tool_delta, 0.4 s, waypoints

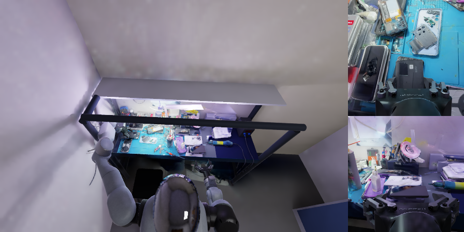R 254 1130 469, -10 29 95, 99 0 10, 102. L -383 1193 741, 39 89 22, 10 20 -97, 65. Camera 1239, 2 77 64, 100 -2 0

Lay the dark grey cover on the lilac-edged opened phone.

L489521491516492450487
